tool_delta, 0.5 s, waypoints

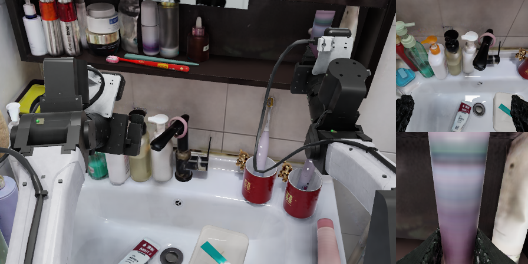R 241 300 689, 7 -23 97, 100 -2 -7, 29. L -142 400 553, 14 54 83, 98 1 -17, 94. Camera 717, 2 59 81, 100 -3 0

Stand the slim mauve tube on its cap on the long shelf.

R481500509500486501494 L500500500
